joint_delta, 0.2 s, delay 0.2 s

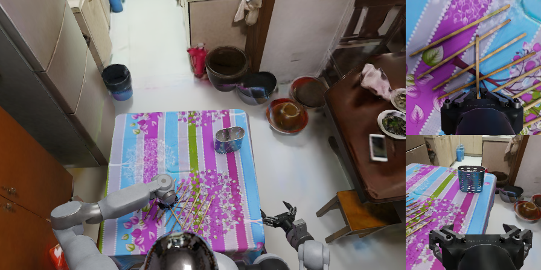R joints -122 72 70 134 19 -31 -37, 294 -346 206, 77 20 -60, 26 -97 1, 102. L joints 18 -52 54 -98 -148 -6 -76, 366 99 11, 0 0 -100, 50 -86 0, 8. Camera -29 -36 1408, 49 -3 -87, -7 -100 0

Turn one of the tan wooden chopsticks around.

L494505496487494497489494
